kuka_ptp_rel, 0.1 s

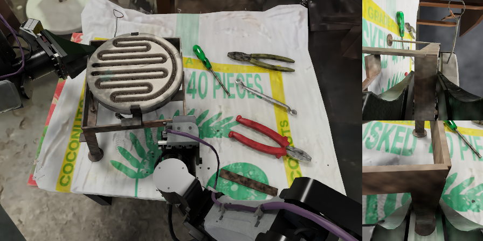R joints 53 104 31 59 53 7, 333 -7 73, 99 -1 -15, 0 -100 7, 23. L joints 18 125 76 32 66 -70, 510 217 138, 65 -75 -12, 3 -13 99, 26. Camera 79 8 621, 45 -2 -89, -1 -100 2

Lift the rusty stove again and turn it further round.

R: PTP_REL {A1 -0.10, A2 -3.35, A3 0.95, A4 -3.60, A5 -0.65, A6 -0.10}
R: GRIP(0.0)
L: PTP_REL {A1 0.01, A2 -0.52, A3 0.82, A4 -2.31, A5 -0.15, A6 0.07}
L: GRIP(0.0)
